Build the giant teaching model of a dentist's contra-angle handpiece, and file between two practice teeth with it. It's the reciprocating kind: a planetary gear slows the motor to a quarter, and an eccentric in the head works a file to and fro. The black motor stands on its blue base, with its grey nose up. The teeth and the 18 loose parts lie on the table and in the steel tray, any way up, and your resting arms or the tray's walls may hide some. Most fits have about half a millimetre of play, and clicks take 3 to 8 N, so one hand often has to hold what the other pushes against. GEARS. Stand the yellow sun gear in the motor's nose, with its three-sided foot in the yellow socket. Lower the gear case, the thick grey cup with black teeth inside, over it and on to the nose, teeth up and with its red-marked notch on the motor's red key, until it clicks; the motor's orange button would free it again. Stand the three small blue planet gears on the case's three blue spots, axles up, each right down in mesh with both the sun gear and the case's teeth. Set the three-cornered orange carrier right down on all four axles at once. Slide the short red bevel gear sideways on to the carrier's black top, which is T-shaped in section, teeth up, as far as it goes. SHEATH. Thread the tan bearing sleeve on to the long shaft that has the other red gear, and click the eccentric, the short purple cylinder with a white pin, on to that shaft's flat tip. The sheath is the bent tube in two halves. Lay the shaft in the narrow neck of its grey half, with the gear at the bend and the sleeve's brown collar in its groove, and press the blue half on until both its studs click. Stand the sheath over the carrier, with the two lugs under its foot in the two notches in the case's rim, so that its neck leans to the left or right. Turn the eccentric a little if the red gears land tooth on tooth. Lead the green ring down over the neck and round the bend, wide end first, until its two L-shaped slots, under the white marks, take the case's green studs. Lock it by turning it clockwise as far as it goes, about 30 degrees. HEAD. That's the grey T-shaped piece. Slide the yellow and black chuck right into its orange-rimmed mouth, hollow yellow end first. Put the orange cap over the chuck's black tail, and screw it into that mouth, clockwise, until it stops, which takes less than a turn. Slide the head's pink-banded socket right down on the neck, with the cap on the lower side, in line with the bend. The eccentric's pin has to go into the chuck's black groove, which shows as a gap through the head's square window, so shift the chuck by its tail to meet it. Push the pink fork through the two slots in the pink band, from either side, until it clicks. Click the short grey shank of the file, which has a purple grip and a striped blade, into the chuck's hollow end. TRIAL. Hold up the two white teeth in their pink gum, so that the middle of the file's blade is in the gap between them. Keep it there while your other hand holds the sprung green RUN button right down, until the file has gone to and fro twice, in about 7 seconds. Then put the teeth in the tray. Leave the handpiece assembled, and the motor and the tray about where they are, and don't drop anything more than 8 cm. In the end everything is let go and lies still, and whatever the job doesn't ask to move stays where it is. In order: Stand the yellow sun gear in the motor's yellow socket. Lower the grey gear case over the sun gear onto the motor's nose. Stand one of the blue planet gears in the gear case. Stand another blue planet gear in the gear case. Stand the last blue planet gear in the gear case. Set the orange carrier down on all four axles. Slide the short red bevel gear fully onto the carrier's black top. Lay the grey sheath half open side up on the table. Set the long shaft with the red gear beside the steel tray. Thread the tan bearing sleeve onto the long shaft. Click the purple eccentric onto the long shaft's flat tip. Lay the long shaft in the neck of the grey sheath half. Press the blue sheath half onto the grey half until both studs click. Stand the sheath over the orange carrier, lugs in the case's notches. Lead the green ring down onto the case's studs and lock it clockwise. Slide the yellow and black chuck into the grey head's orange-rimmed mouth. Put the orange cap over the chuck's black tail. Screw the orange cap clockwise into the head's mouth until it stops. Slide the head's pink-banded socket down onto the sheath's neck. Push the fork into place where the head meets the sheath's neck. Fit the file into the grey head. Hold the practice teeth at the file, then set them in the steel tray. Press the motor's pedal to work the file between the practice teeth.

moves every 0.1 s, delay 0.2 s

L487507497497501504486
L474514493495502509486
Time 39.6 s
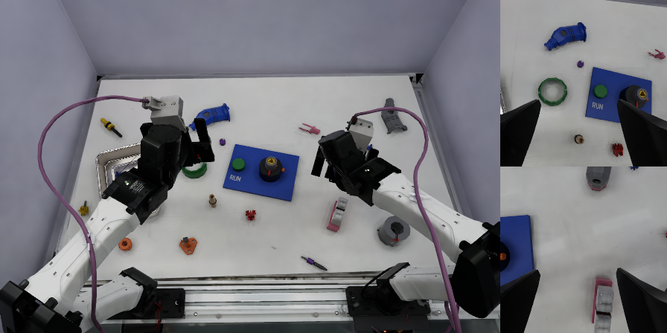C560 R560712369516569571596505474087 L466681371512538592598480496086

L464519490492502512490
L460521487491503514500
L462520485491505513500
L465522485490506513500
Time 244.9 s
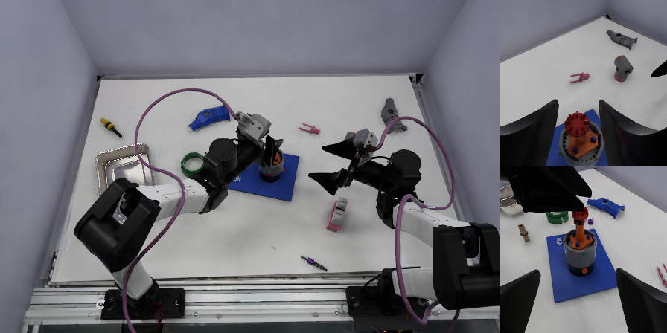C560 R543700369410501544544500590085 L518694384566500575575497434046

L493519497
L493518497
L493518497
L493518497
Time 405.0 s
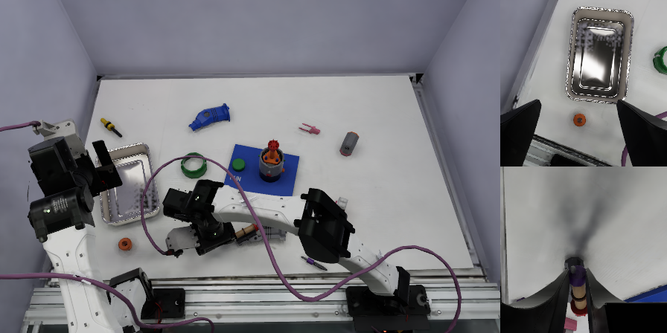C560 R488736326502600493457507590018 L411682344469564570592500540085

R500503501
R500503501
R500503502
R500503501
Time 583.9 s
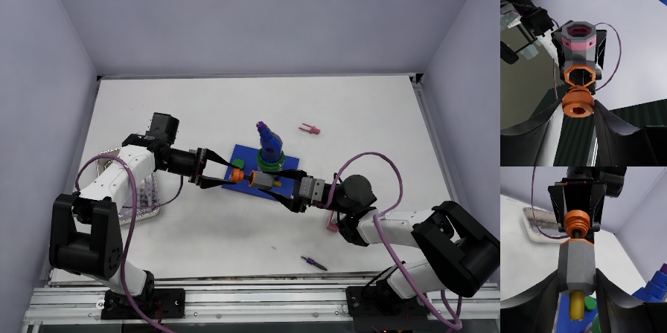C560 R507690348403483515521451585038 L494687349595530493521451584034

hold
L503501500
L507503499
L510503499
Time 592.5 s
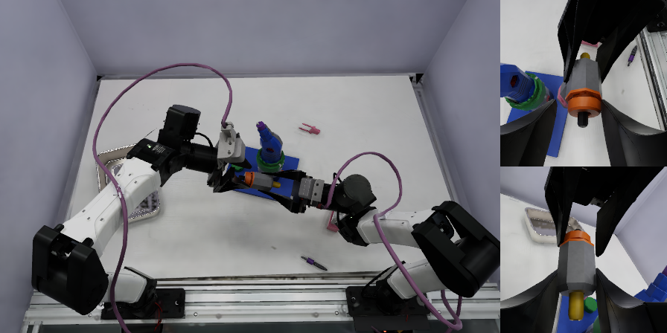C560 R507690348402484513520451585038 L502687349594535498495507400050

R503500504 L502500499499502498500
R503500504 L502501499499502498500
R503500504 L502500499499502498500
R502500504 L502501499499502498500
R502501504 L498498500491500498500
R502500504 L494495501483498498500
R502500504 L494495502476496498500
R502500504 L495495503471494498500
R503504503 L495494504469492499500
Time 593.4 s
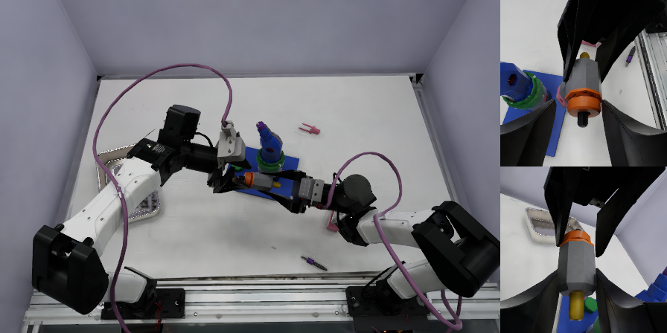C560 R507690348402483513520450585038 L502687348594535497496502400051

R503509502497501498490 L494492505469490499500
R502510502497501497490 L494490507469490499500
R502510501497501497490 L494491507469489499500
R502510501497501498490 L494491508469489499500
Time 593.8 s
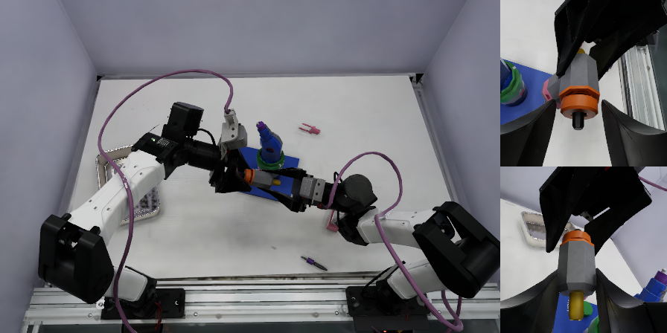C560 R507688348403481514522449583038 L503688347593535494502476403051

R502510501497501498490 L494491507469489499500
R502509501497500498490 L494490508469489499500
R502508500498500498490 L494490508469489499500
R501508499 L494491508469489499500
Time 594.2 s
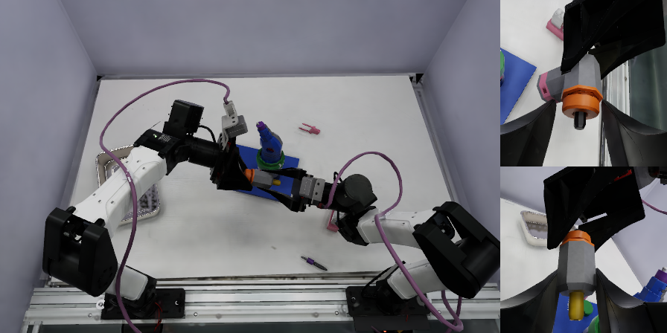C560 R507688348403482514522450584038 L503689348593535494512451413051

R500506499 L494491508469489499500
R500503499 L494490509469489498500
L493490509469489498500
L493490509470489498500
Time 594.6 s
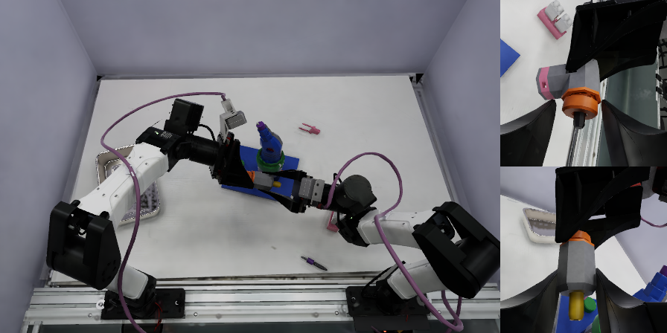C560 R507690348402483515521451584038 L503689348593535493522430432051

L494490509471489498500
L494491509472490498500
L494493509473490498500
L493494510476491498500
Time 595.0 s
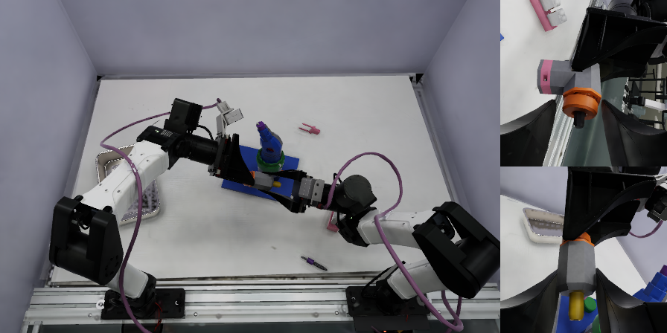C560 R507690348402483515521451584038 L502689348593535493529415455051

L493494510479492498500
L493495509482493498500
L493496509485494498500
L494497507487495497500
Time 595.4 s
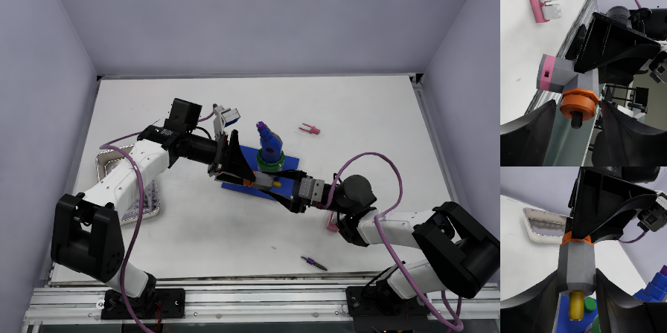C560 R507690348402483515521451584038 L503688348593535493533409476051

L495497507488496497500
L495498507490497497500
L494499507493498497500
L493499507495498497500
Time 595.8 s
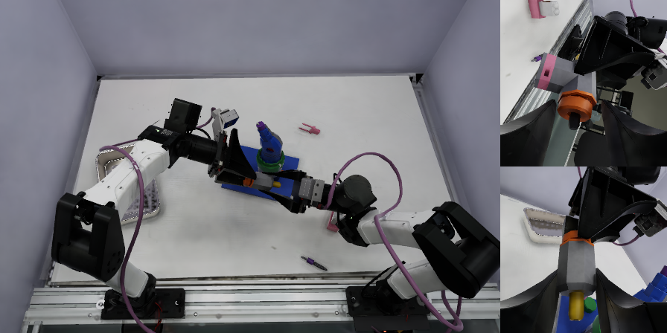C560 R507690348402484514521451584038 L503688348593535494534407487051

L493498507497499497500
L493498507497499497500
L494499506498499497500
L496499504
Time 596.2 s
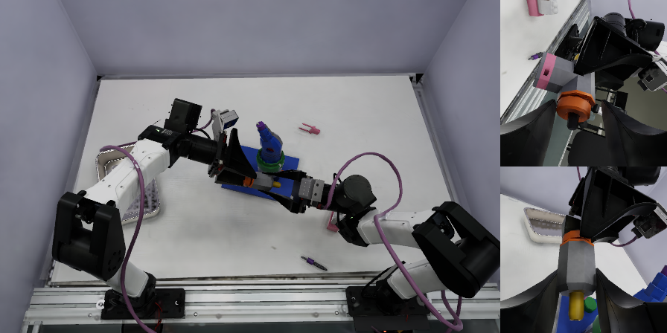C560 R507690348402484514521451585038 L503688349594534493534406491051

L499497501
hold
hold
hold
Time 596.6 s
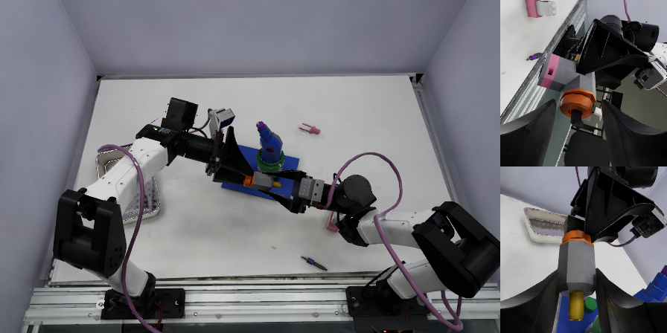C560 R507690348402484514521451585038 L501688350594532493532405493051

L500500501500500500460
L500500501500500500460
L500500501500500500460
L500500500500500500467
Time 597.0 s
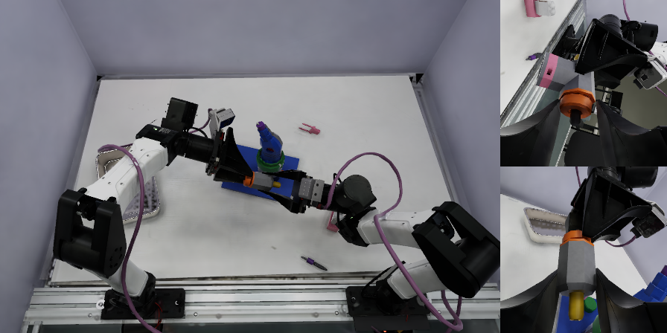C560 R507690348402483514521450584038 L501688350595532493531405492037

L500500500500500500467
L500500500500500500467
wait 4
L502500500504501500490
L504500500507502500490
L504500500515504499490
L503499500522506499490
L503498500528508498490
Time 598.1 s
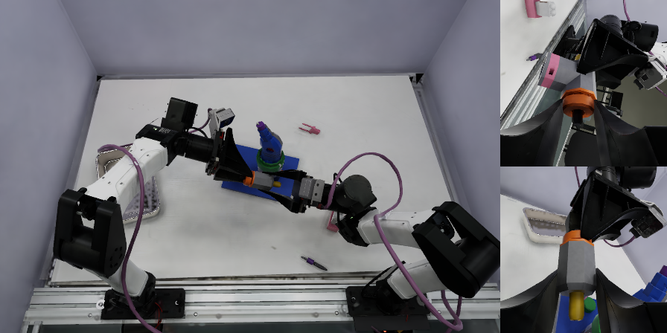C560 R507690348402483514521450584038 L501688350595532493531405492034

L503497500531509498490
L503495500533510498490
R500496500 L503493499535510498490
R500495500 L503491499536510498490
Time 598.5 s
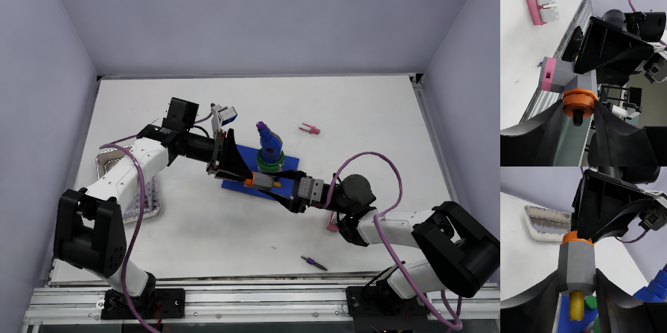C560 R507691348402485515520452585038 L502689350595531493529408474034

R500494500 L503491498536510498490
R501494500 L503491498536509498490
R501495500 L503492499536509499490
R501495500 L503492499536509499490
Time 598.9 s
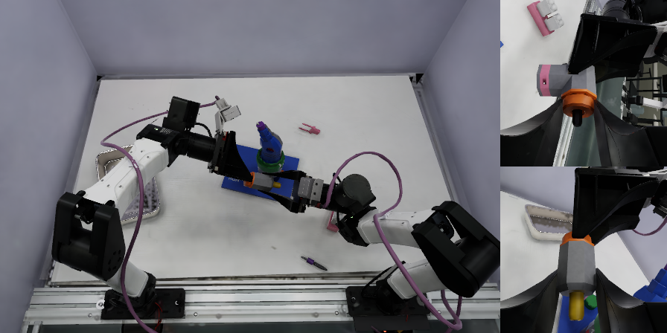C560 R507692348402485515520452585038 L502688350595531492523417448034

R500496500 L503494499536509499490
R500497500 L503495499535509499490
R500498500 L503495499535509499490
L503496498535509499490
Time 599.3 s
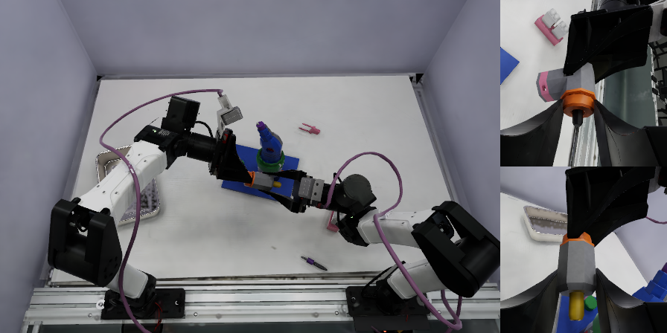C560 R507691348402484515521451585038 L502687349595530493515434426034

L503497498535510499490
L503498497535510499490
L503499497535510499490
L502500497534509499490
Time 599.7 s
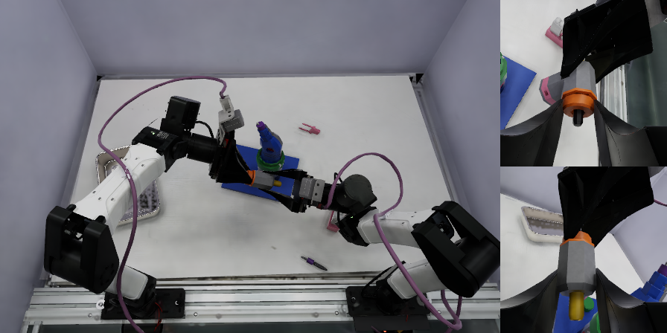C560 R507690349403483515521450584038 L502686349595531493508455411034

L502500497532509499490
L502500497529508499490
L502501497527508499490
L502501498524507499490
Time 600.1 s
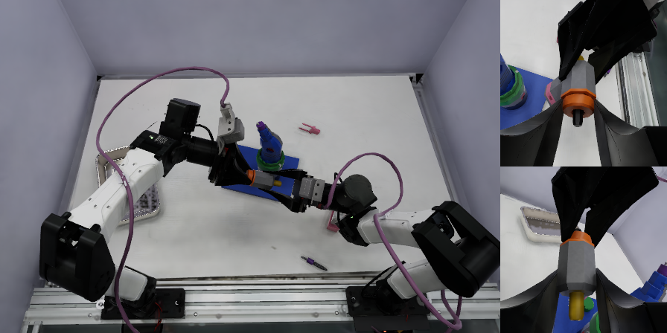C560 R507690349403483515522450584038 L503686349595531494500479402034

L502501498521506500490
L502501498519505500490
L502501498518505500490
L502501498515503500490
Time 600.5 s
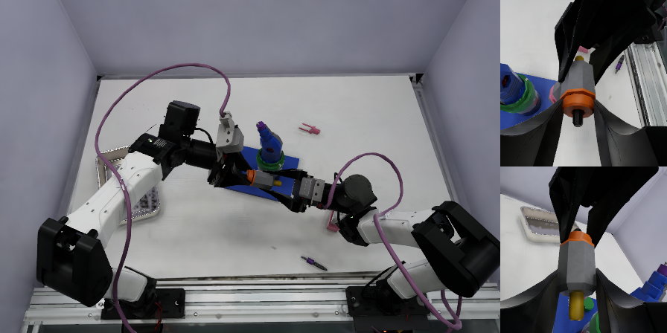C560 R507690349403483515522450584038 L503685348595531493495495400034

L502501498512503500490
L502501498510502501490
L502501498509501501490
L502501498508501501490
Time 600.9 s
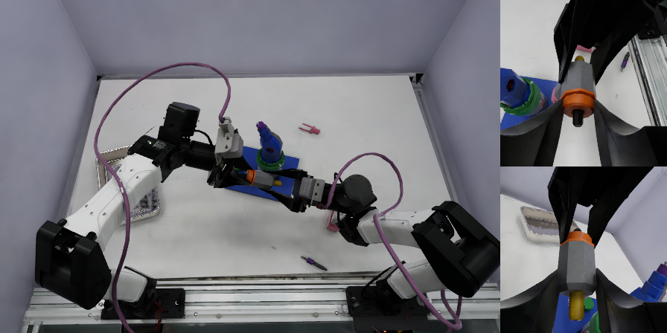C560 R507690349403483516522450584038 L503685348595531493492502400034

L502501498507501501490
L502500499506501501490
L502500499503501500490
hold
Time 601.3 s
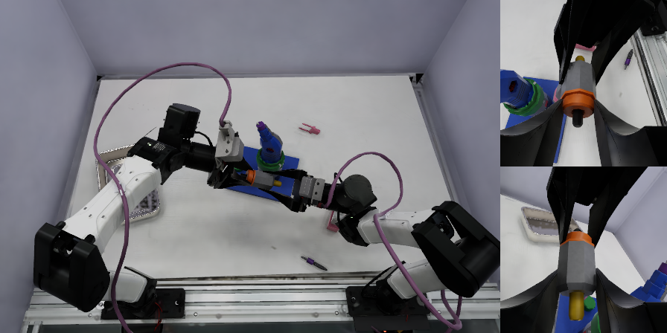C560 R507690349403483516522451585038 L503686348595532494491508401034

hold
hold
hold
L501500499504502500490
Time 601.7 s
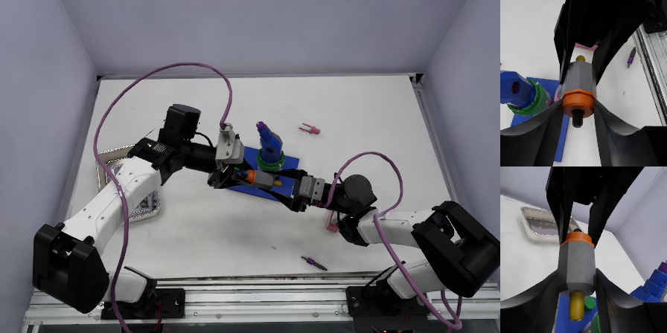C560 R508690349403483516522451585038 L503686348594533495491510401034

L500500499509504500490
L500500498516506499490
L500500497521508499490
L500500497523508498490
L501500497523508498490
L501501498521508498490
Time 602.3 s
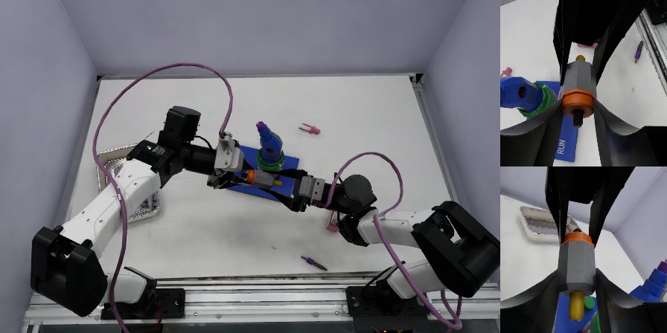C560 R508690349403483516522451584038 L503686348594533495486524404034

L501501498521508499490
R500500500496500500490 L502501499519508499490
R500500500496500501490 L502501499518507499490
R500500501496500501490 L502501499517507499490
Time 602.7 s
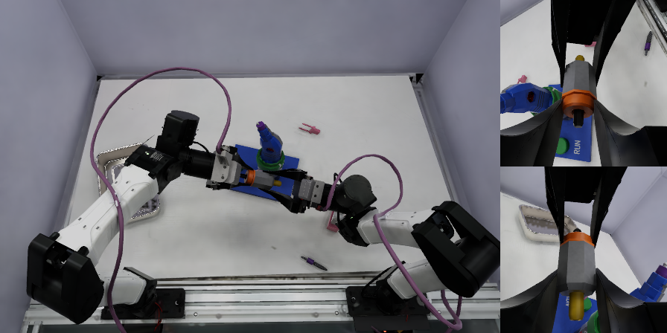C560 R507690349403484515522447582038 L503686347594533495482538409034

R500500501496500501490 L502501499517507499490
R501500501496500501490 L502501500515506499490
R501500501496500501490 L502500501513505499490
R501499501497500501490 L502500501511504499490
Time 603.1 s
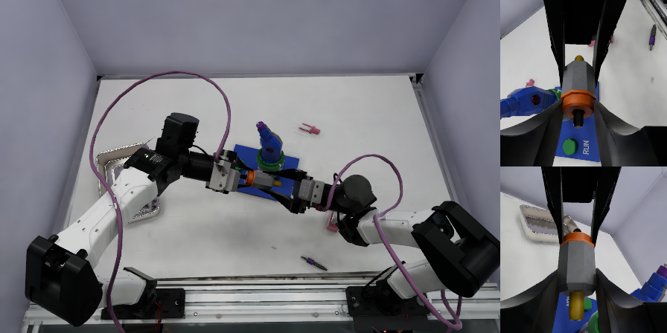C560 R507690349402484515521448583038 L503686347594533495479546414034

L502500501510504499490
L502500501509504499490
R501499502 L502499502509504499490
R501499502 L502499502508503499490
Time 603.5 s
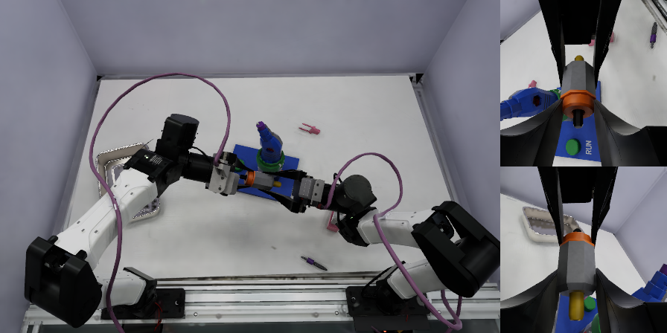C560 R507690348402484515521451584038 L503686346594533495478548415034

L502499502507503500490
L502499501505502500490
L501499501503501500490
hold
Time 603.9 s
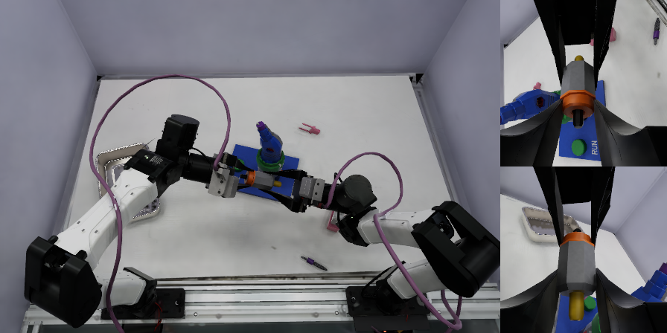C560 R507690349403483515522451584038 L503686347594533494477553418034

hold
hold
hold
L500500500
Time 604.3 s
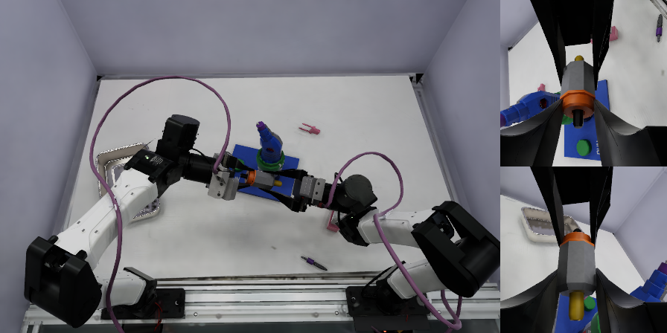C560 R508690349403483515522451585038 L503686347594533494476556421034

L500500498
L500500499497499500522
L500500499497499500522
L500500499497499500521
R500497501504502500490 L499503496494499501500
R500497502505502500490 L499503496493499501500
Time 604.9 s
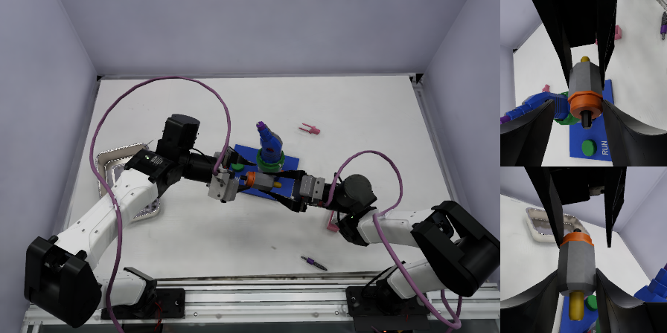C560 R507691348402484514520454587038 L503685347594533495475559423054

R500497502505502500490 L499503496493499501500
R500497502504502500490 L499503496494499501500
R500497502504502500490 L499503496494499501500
R500497502503502500490 L499502496495499500500
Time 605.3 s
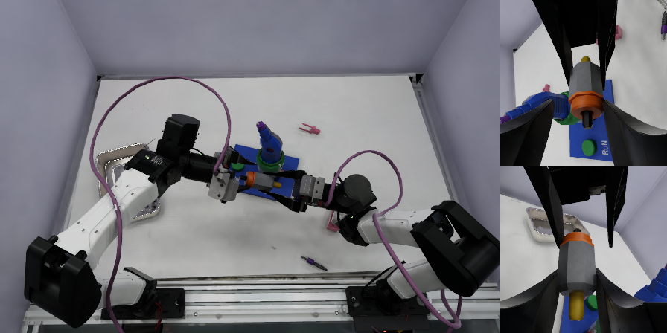C560 R507691348402484514520454586038 L503686347594533495476558423055

R501497502 L490499498496499500500
R501497502 L484497498
R502497502 L481496501
R502497502 L478493505
